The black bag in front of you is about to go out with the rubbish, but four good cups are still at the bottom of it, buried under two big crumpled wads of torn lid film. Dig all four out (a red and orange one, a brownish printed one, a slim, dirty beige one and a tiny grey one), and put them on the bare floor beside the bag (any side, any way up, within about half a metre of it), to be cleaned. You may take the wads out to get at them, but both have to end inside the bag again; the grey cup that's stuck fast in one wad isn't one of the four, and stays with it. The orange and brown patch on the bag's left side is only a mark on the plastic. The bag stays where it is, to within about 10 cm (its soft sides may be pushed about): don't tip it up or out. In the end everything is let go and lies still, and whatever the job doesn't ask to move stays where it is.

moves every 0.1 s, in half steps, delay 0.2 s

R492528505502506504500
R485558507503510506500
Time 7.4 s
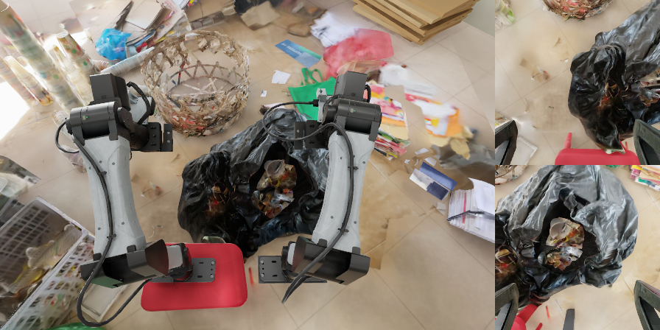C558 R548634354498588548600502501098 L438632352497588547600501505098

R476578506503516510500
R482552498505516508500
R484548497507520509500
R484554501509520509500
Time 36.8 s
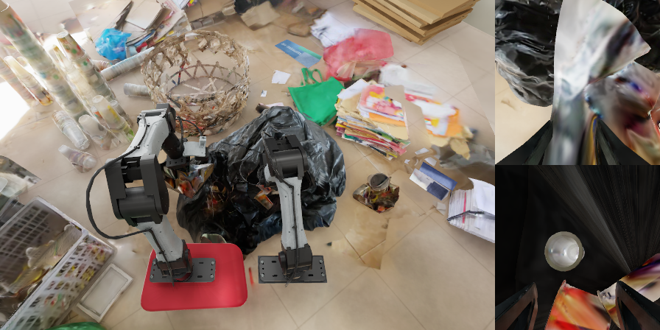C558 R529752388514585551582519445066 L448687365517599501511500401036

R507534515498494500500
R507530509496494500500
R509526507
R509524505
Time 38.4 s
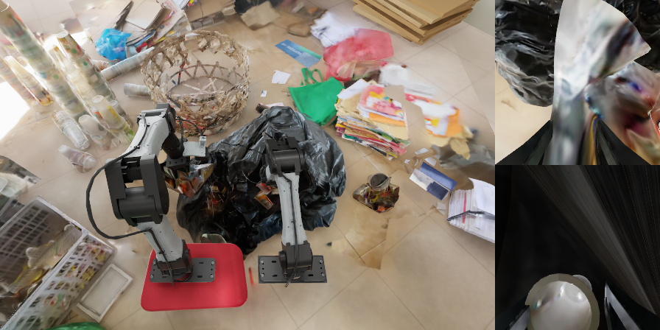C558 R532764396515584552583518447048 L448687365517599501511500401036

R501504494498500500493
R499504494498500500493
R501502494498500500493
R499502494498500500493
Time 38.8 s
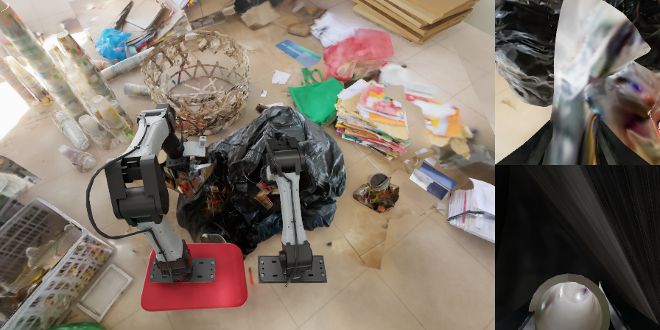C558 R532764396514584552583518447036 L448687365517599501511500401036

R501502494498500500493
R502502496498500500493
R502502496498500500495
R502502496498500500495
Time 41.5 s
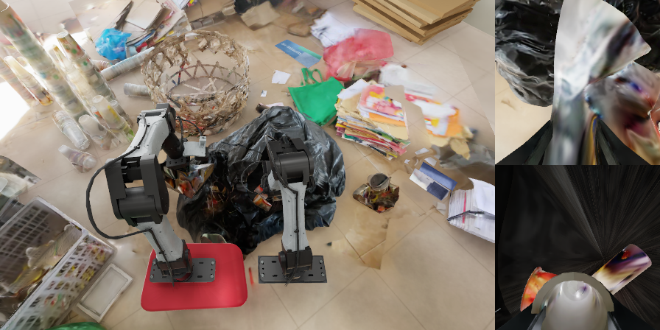C558 R532741371515586549585514450032 L448687365517599501511500401036

R538404476518500498500
R548426476512500497500
R535442489512498499500
R535450493510496501500
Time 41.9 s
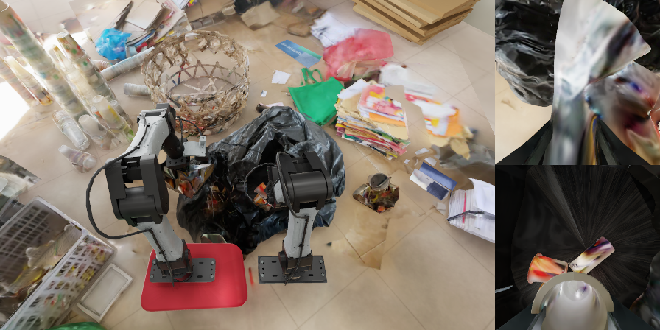C558 R538727361517583553584515448032 L448687365517599501511500401036

R545458490508496503500
R558458481506496503500
R542462494508492503500
R540462496508490503500
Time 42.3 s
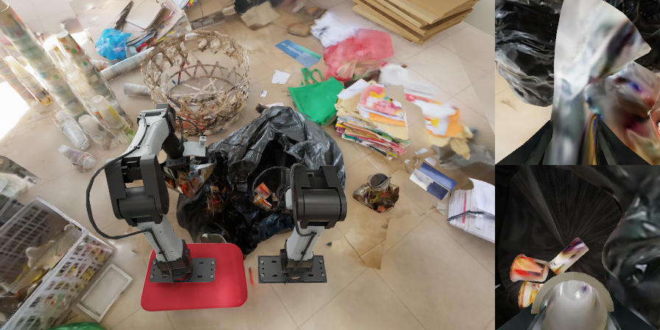C558 R548724354519583552582515445032 L448687365517599501511500401036

R547464492506490503500
R559462483506490503500
R544462496510488501500
R542466498512486501500
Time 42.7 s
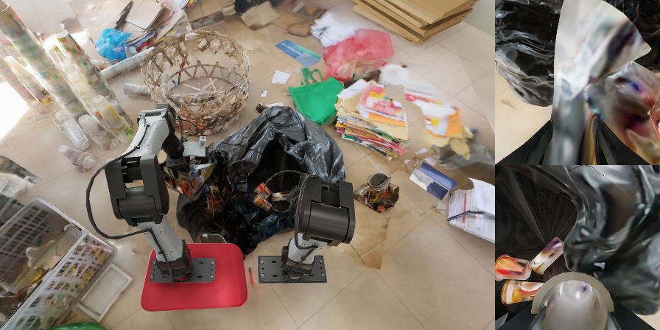C558 R556722349518585549581516443032 L448687365517599501511500401036

R549472491510486501500
R560476480508488499500
R546474494510486497500
R548476498512484495500
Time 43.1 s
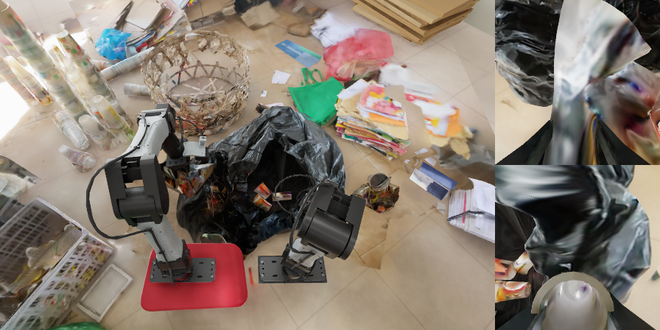C558 R566721342516587547579517442032 L448687365517599501511500401036

R558482495514486495500
R571490487512488495500
R556488499512486495500
R561490506513484493500
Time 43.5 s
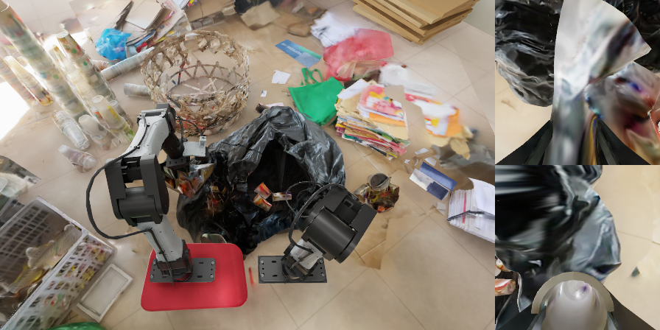C558 R574724333514588546578518441032 L448687365517599501511500401036

R568496502513486491500
R579506491513488491500
R568496502513486489500
R573500503515486487500
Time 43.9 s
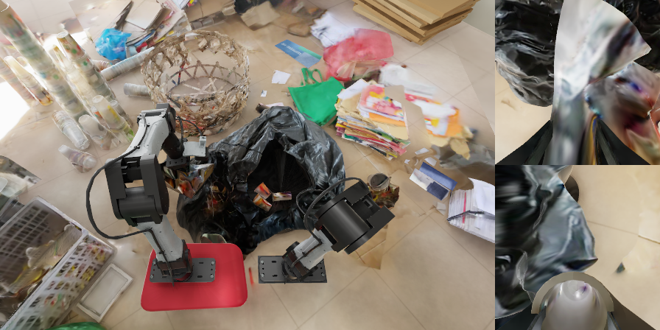C558 R581728327512588545578520441032 L448687365517599501511500401036

R578506499515486487500
R585518488513490487500
R572506499513488485500
R565516504513488485500
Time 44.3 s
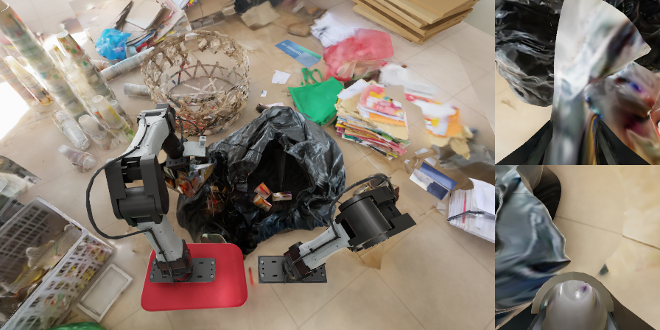C558 R588733322510588547579522442032 L448687365517599501511500401036

R563530504513488485500
R564548498511492489500
R553528505509492489500
R547530512509492487500
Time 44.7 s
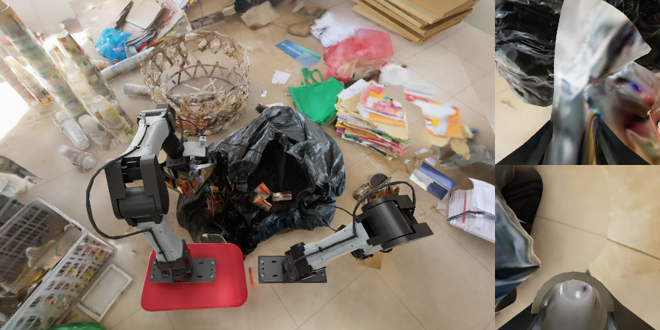C558 R594742318510587548580522444032 L448687365517599501511500401036

R544540518511494485500
R539556514509496489500
R529538513507496493500
R534526515509496491500
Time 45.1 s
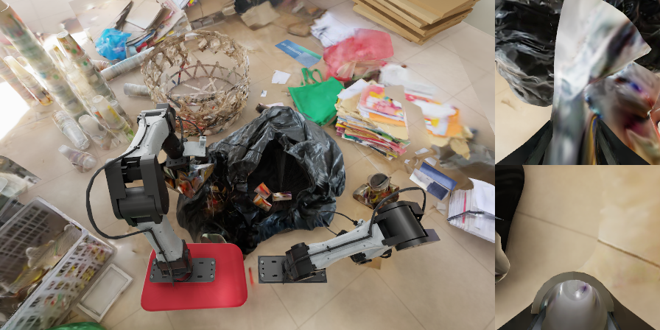C558 R597750317511587549581520445032 L448687365517599501511500401036

R540520518509496489500
R538524517509498489500
R534518517509498491500
R534512517509498491500
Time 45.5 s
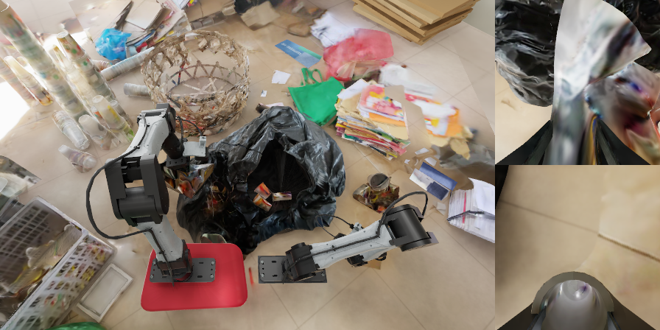C558 R596758317510587549581521446032 L448687365517599501511500401036

R536506517509498491500
R536504517509498489500
R536504517509498489500
R534506517509498491500
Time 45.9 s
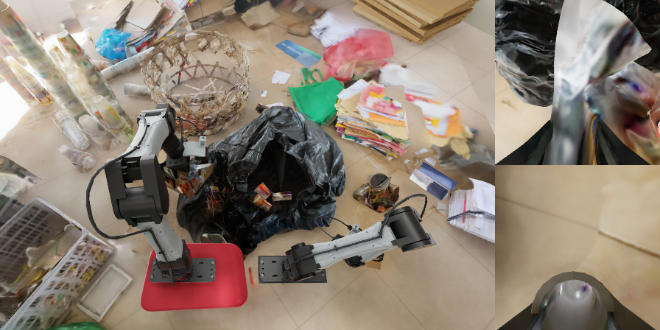C558 R596763317510587549581521446032 L448687365517599501511500401036

R534504517509498491500
R534498517509498489526
R534492517509498489526
R534492515507498491514
